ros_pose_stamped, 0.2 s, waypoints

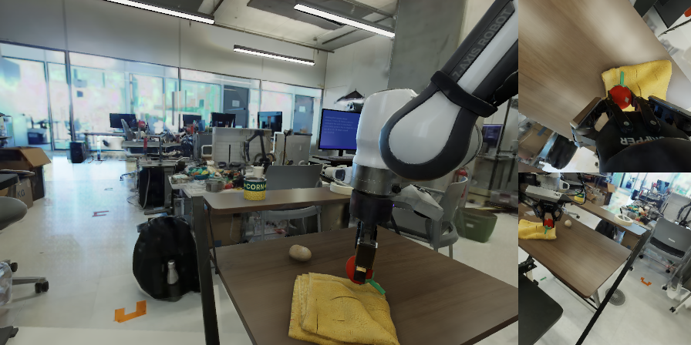R 597 124 61, 2 0 -100, -70 71 -1, 40. Camera 252 505 335, 90 -39 -18, -38 -92 6
pose: {position: {x: 0.5966, y: 0.1240, z: 0.0613}, orientation: {x: -0.380, y: 0.925, z: -0.003, w: 0.012}}
gripper: {position: 0.0403}

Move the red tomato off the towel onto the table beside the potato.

pose: {position: {x: 0.6172, y: 0.1481, z: 0.0829}, orientation: {x: -0.380, y: 0.925, z: 0.000, w: 0.021}}
gripper: {position: 0.0000}
